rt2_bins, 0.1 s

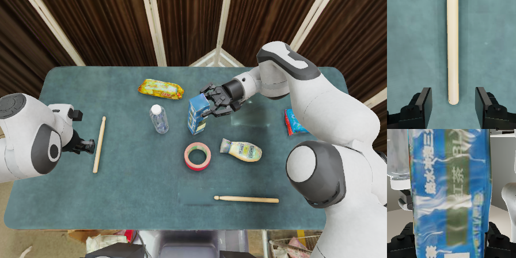R 564 -41 188, -55 83 4, -83 -55 2, 44. L 402 352 124, 0 -1 -100, 6 -100 0, 38. Camera 220 -35 847, 37 2 -93, 7 -100 1

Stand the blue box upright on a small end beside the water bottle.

0 128 128 125 128 127 128 242 128 128 128 128 128 128 140
